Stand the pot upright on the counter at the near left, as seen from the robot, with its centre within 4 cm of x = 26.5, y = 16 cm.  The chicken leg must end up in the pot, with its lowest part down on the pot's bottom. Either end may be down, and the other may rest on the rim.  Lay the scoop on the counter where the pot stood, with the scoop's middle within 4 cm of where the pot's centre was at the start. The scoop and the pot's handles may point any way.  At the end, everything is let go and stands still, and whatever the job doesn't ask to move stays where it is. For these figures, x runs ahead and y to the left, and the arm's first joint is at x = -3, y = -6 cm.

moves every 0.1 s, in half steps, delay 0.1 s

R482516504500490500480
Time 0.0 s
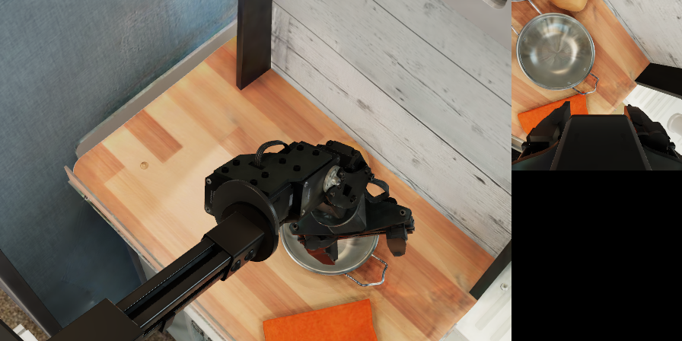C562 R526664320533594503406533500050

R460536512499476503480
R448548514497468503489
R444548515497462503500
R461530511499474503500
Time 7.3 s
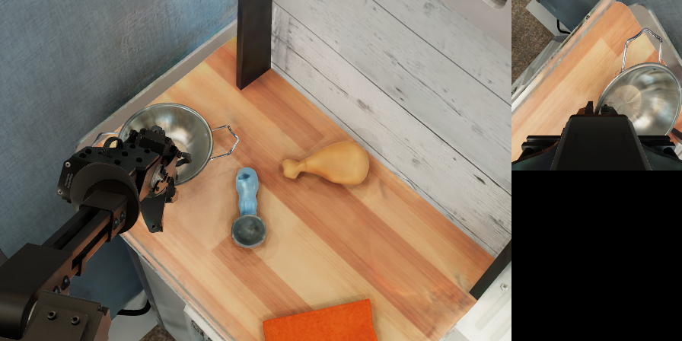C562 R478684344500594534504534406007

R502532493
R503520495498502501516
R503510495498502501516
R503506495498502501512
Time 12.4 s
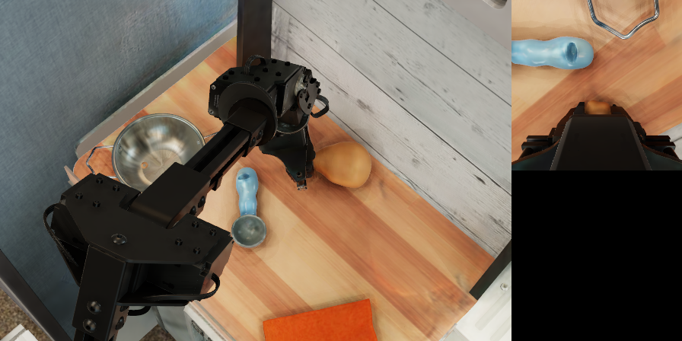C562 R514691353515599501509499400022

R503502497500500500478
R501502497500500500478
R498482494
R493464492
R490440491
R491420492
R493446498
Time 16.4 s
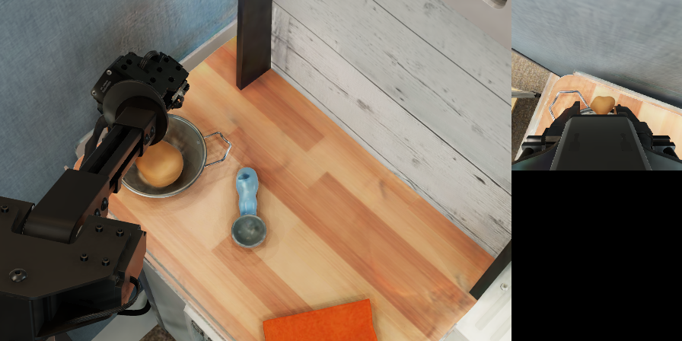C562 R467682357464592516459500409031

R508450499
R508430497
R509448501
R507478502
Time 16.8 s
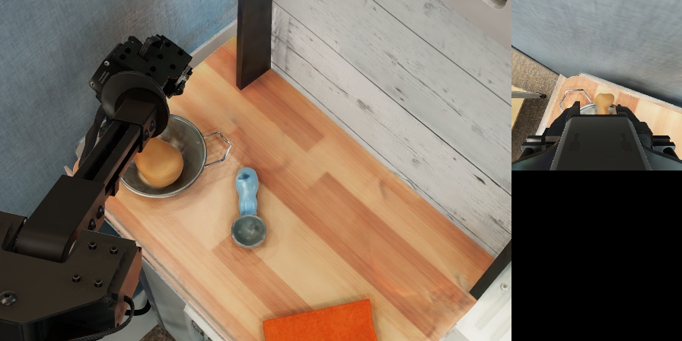C562 R467674356463591516458499409031

R504494501
R502496499
R502496499
hold
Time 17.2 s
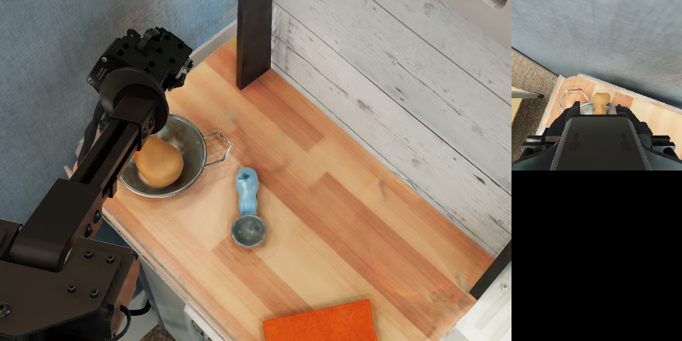C562 R468672357463591517458500409031

hold
R518506492495510497500
R537512483490518495500
R553518476485526494500
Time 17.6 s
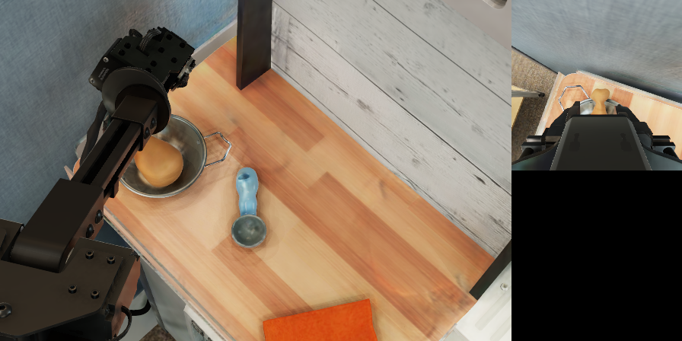C562 R469672356465592517456500410031

R562524471484534495500
R561524469483534493500
R557522470483534493500
R549520475487534492500
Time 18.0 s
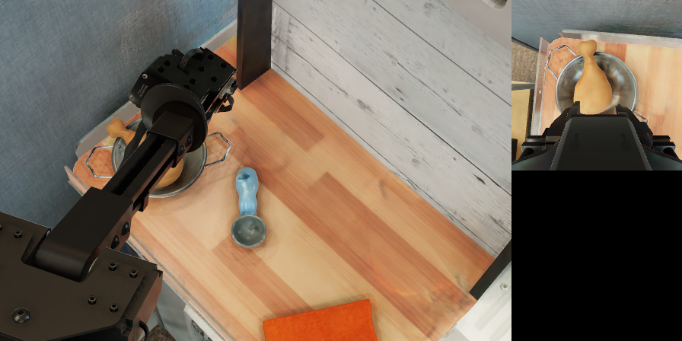C562 R482676350473595512435491424031

R545520478487534492500
R540516480487534492500
R534516482489534491500
R529516486489534491500
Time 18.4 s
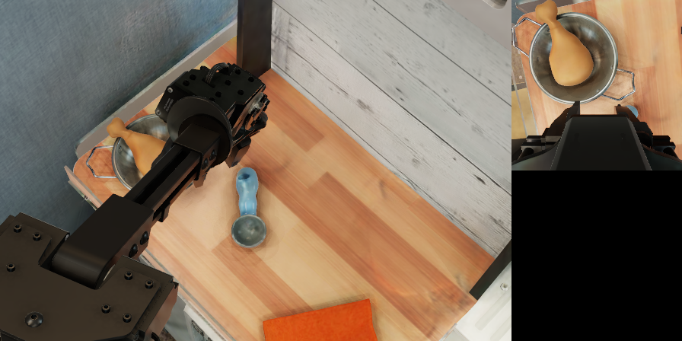C562 R491679346482598509418490444031

R525516485489532491500
R514512491494518496500
R510510492494518496500
R514512491493526492500
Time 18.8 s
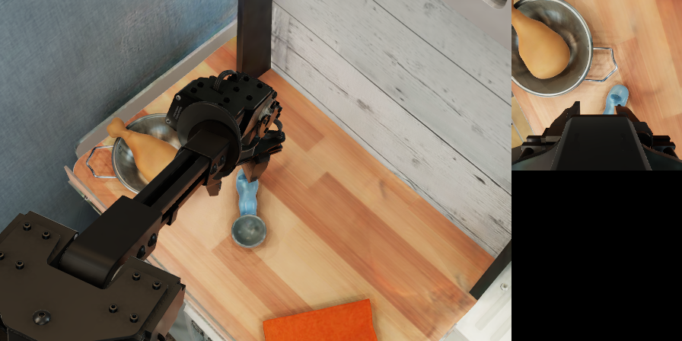C562 R495680344488599506408491462031

R510512492494518494500
R506510494494520494500
R510512492493528492500
R505512496496518495500
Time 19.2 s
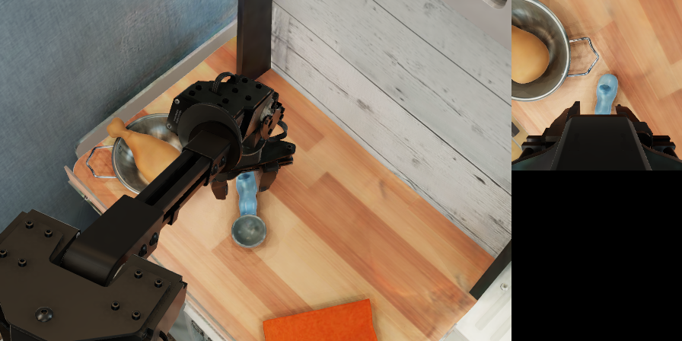C562 R498682343495600503402495481031

R501514497496514495500
R501516496496522493500
R497512499496512495500
R495508497
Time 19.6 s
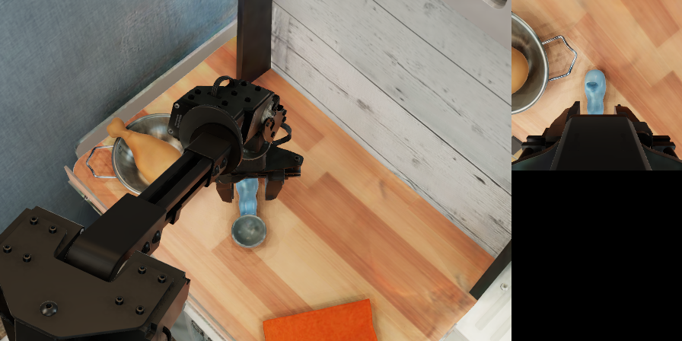C562 R500683342500600501400500496031

R496506499
R496504499
R496504499
R496504499
R496504501
R497504499
R497502499
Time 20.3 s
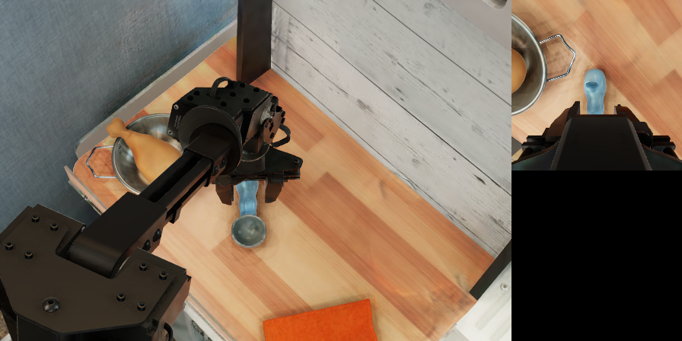C562 R500684342500600500400500496031

hold
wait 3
R500518500
R502532499
R498538494
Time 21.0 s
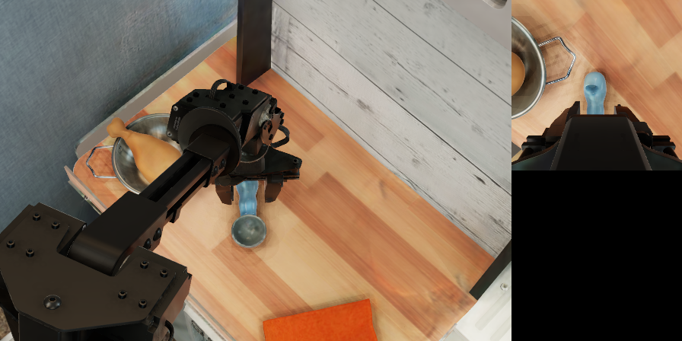C562 R500686342500600501400500496031

R499534496
R499518496500500500468
R499508496500500500468
R499500498500500500482
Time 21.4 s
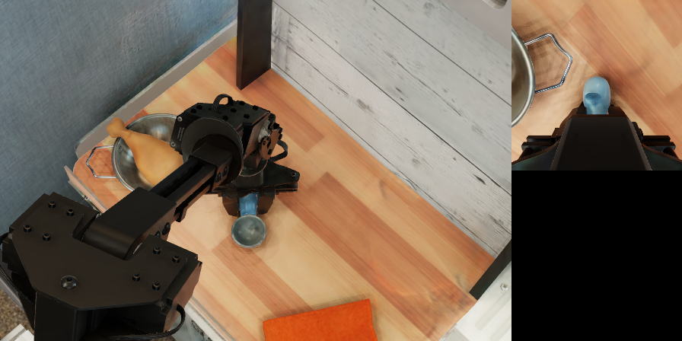C562 R500691342500600500400500496018

R499500498498500501482
R500502500498500501482
R500482500
R500464500
R502442499
R503420503
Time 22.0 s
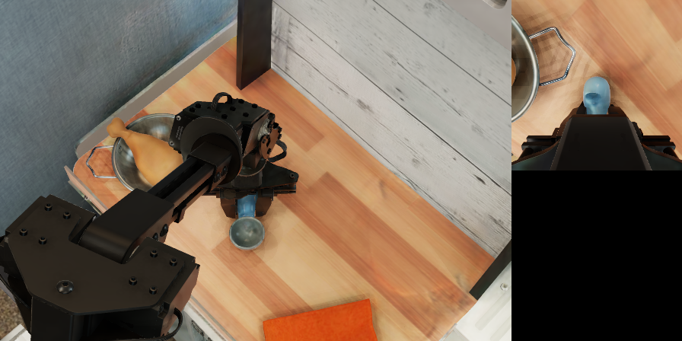C562 R499689341499600498400499496018

R504444505
R504476507
R501494504
R501494502
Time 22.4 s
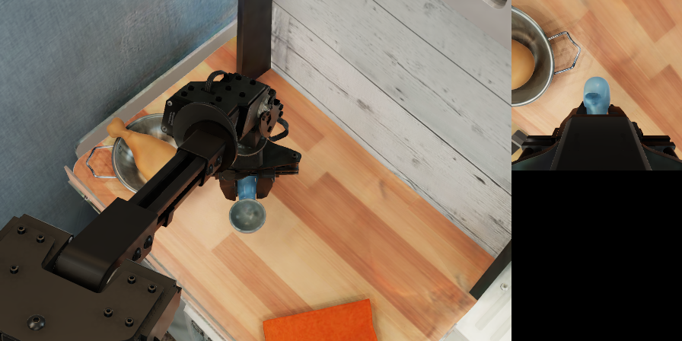C562 R499680341500600500400500496018

R503494501
R501496502
hold
hold
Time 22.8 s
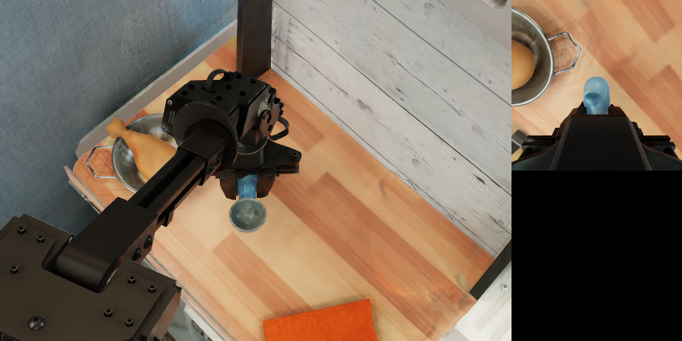C562 R500680342500600500400500496018

hold
hold
R528506490
R553512482500498500490
R568516477
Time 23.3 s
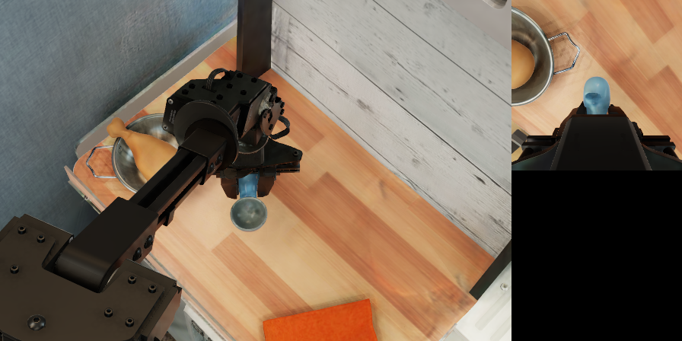C562 R501680341500600500400500495018

R578520474500500500490
R557516481
R549522483
R550528485
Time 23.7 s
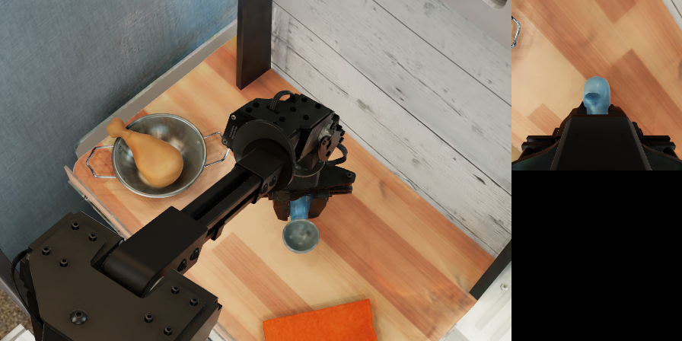C562 R513683337500600499400500493018

R538536487501500502490
R524540490500498500490
R509534497
R503526497
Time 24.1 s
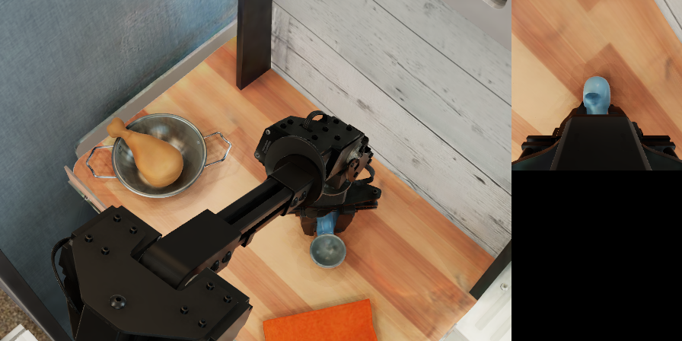C562 R519689336500600499400500492018

R503514497501500502514
R503506497501500502513
R501504497500500500510
R503504495
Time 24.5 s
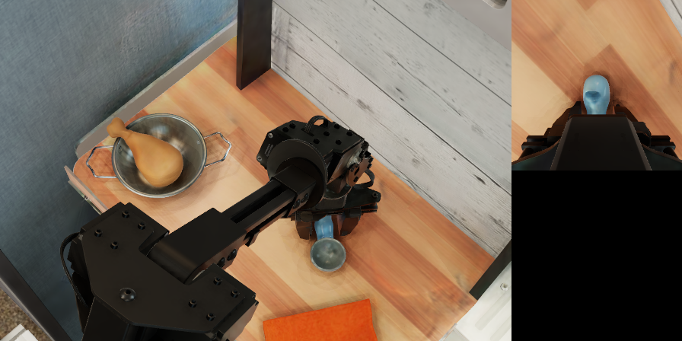C562 R519691336500600499400500492029

R503504497
R501504497
R501490497
R502476499
R503452501
R500432500
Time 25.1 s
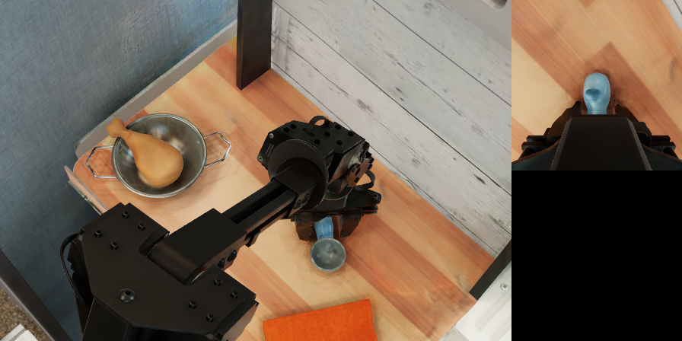C562 R519689335499600498400499492029

R497410497504500499520
R488400489504500499520
R494434494504500499511
R500472500
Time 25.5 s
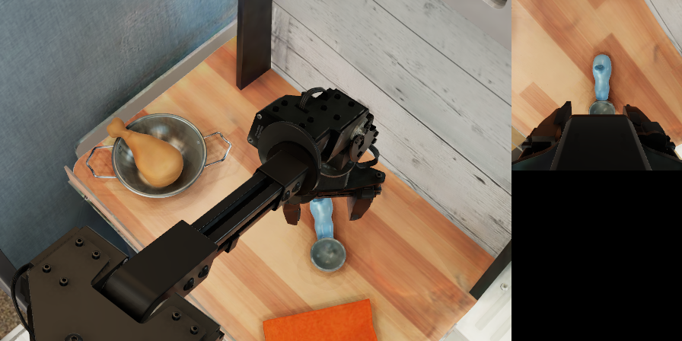C562 R518674333500600498400499492048

R500494500
hold
hold
hold
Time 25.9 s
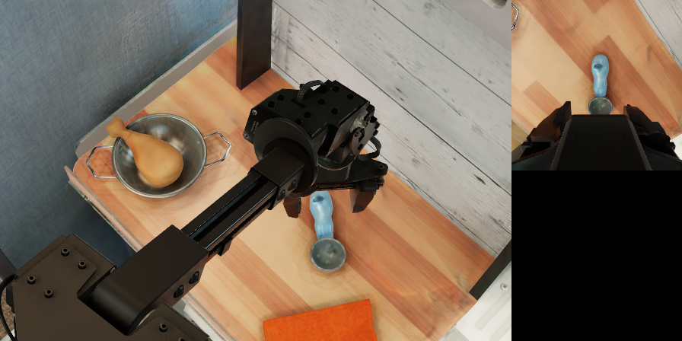C562 R518672334500600499400500492048

hold
hold
hold
hold
